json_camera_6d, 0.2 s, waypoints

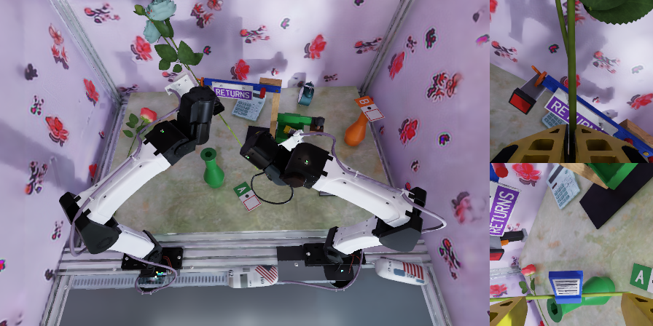R 55 -36 762, -15 -32 94, 53 78 35, 64. L -113 -197 747, -1 -71 70, 84 -39 -37, 4. Camera 942, -2 -51 -86
{"right": {"position": [0.055, -0.036, 0.762], "rotation": [0.837, -0.545, -0.051, 0.526, 0.776, 0.348], "gripper": 0.064}, "left": {"position": [-0.113, -0.197, 0.747], "rotation": [-0.536, -0.590, -0.604, 0.844, -0.385, -0.373], "gripper": 0.004}}

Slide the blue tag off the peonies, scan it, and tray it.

{"right": {"position": [0.041, -0.043, 0.778], "rotation": [0.827, -0.563, -0.007, 0.526, 0.769, 0.364], "gripper": 0.064}, "left": {"position": [-0.113, -0.197, 0.747], "rotation": [-0.536, -0.590, -0.604, 0.844, -0.385, -0.373], "gripper": 0.000}}
